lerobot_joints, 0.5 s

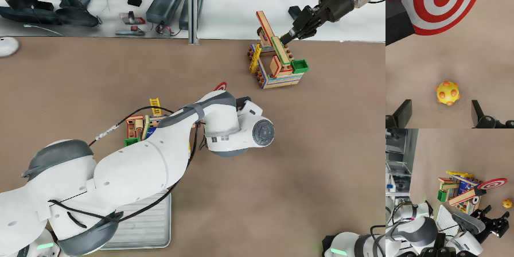R joints 22 14 -20 -94 56 85 -32, 546 -259 420, -28 76 -58, 31 -50 -81, 0. L joints -79 65 24 -63 14 127 -92, 465 -123 63, 52 16 -84, 29 -96 0, 76. Camera 11 -1 904, 45 0 -89, 2 -100 1
{"right_j1.pos": 21.5, "right_j2.pos": 14.3, "right_j3.pos": -19.9, "right_j4.pos": -94.4, "right_j5.pos": 56.3, "right_j6.pos": 84.9, "right_j7.pos": -31.9, "right_grip.pos": 0, "left_j1.pos": -78.8, "left_j2.pos": 64.6, "left_j3.pos": 24.3, "left_j4.pos": -62.6, "left_j5.pos": 14.2, "left_j6.pos": 126.7, "left_j7.pos": -92.3, "left_grip.pos": 86}

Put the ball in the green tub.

{"right_j1.pos": 21.5, "right_j2.pos": 14.3, "right_j3.pos": -19.9, "right_j4.pos": -94.4, "right_j5.pos": 56.3, "right_j6.pos": 84.9, "right_j7.pos": -31.9, "right_grip.pos": 0, "left_j1.pos": -76.1, "left_j2.pos": 70.1, "left_j3.pos": 23.9, "left_j4.pos": -56.7, "left_j5.pos": 13.9, "left_j6.pos": 127.3, "left_j7.pos": -91.9, "left_grip.pos": 86}
